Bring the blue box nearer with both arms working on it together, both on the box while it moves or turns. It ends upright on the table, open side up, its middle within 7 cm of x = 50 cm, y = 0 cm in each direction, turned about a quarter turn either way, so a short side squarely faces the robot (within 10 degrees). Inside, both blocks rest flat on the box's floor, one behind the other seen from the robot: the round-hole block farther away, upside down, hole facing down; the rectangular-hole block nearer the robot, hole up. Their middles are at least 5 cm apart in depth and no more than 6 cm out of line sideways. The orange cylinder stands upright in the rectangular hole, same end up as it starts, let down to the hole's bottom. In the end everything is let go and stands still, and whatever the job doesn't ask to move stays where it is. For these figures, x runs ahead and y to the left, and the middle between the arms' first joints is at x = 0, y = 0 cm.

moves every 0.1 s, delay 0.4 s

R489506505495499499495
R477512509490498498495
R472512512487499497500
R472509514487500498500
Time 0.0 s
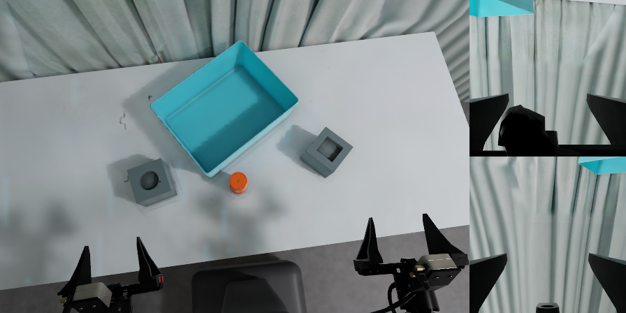C574 R573641263493501600400503493097 L444647254484508598402506483096

R480504511491501499500
R479506511490500499492
R474509512487499499492
R475509511488499499500
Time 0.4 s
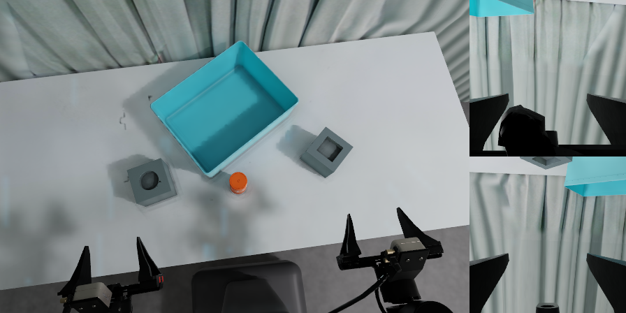C574 R563647266489518598401506488093 L444647254484508598402506483096

R475511510488500499500
R472514512486499498500
R475513510487499498500
R474513509487499498492
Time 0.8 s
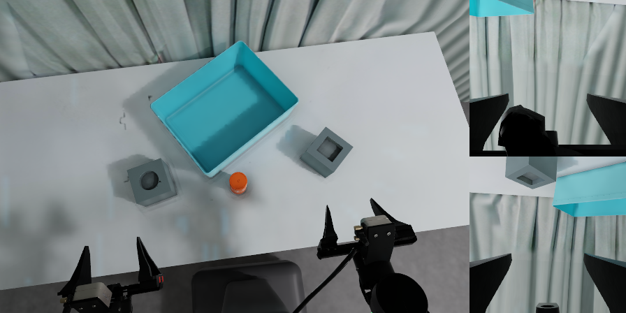C574 R553651271488536592401507484085 L444647254484508598402506483096

R470515510485498498492
R474513509486498498495
R474515508485498498500
R471516510484498497500
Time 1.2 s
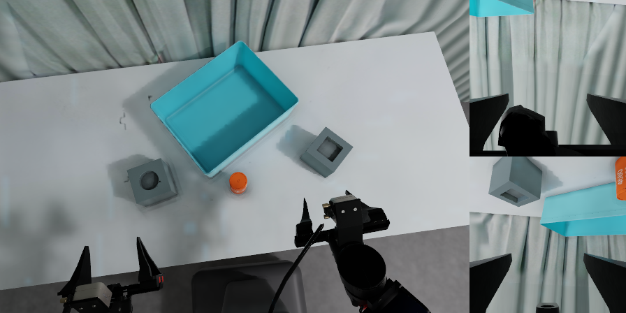C574 R544656275488550586402508482084 L444647254484508598402506483096

R474515508486498498500
R475516507486498497500
R471517509484498497500
R474516507486498497500
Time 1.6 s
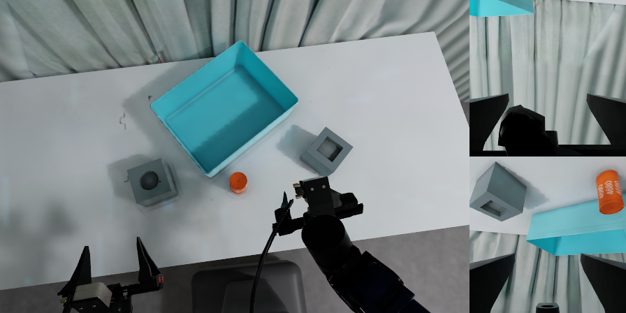C574 R534660279488566574403507478078 L444647254484508598402506483096

R475517506485498497500
R472518507483498496500
R475517506485498497500
R476519504484498496500
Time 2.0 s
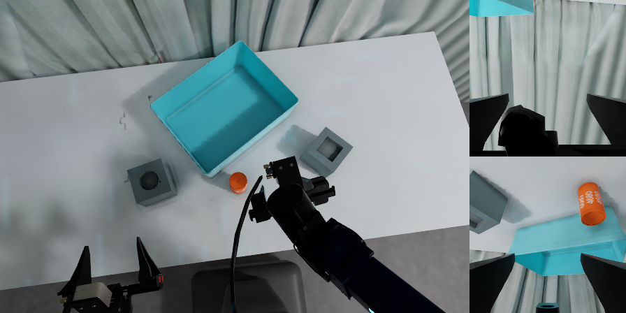C574 R523665283488578561404506474078 L444647254484508598402506483096

R475519506484498496500
R477519504485498496500
R483519501486498496500
R487518501488498496500
